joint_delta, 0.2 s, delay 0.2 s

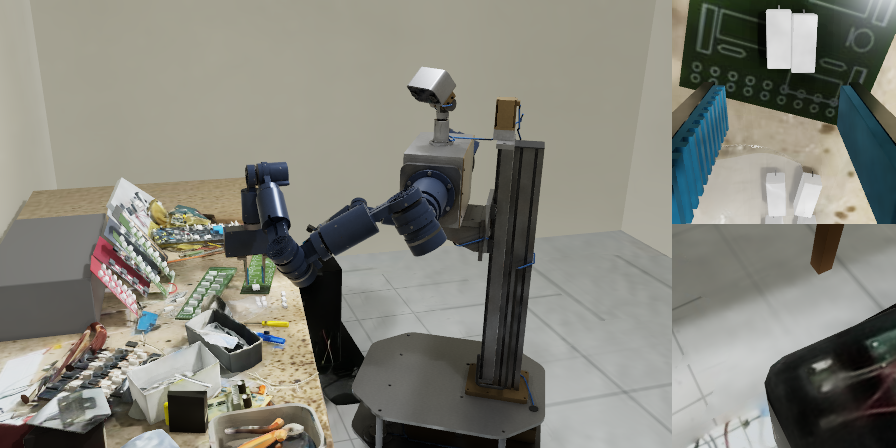R joints 112 -90 72 77 -11 -51 -158, 648 -414 -162, 76 -1 -65, 0 -100 1, 92. L joints -149 -73 143 -94 -59 114 -1, 531 324 42, 1 -2 -100, -86 -51 0, 39. Torso joints 416. Base. Head 53 43. Camera -176 1952 851, 26 -90 -34, -96 -28 0

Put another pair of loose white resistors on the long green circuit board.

R500500500500500500500499 L527663514362423469487499 B500500501 E500500
